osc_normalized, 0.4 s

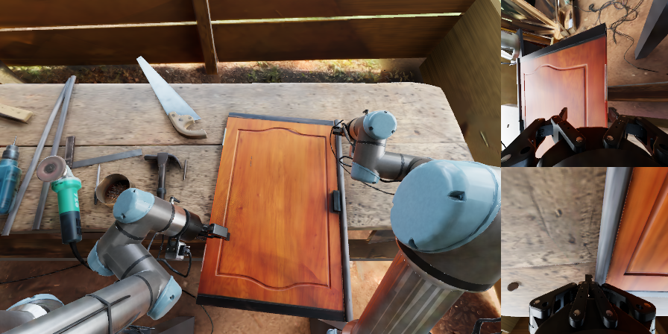R 707 -363 21, 50 -7 -86, 13 99 -1, 0. L 322 103 37, -7 -50 -86, 11 86 -50, 88. Camera 178 -1 814, 44 0 -90, -1 -100 0

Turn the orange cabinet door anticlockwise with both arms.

[0.013, 0.007, 0.000, -0.007, 0.003, 0.011, 1.00, -0.004, 0.054, -0.044, -0.005, -0.008, 0.014, -1.00]
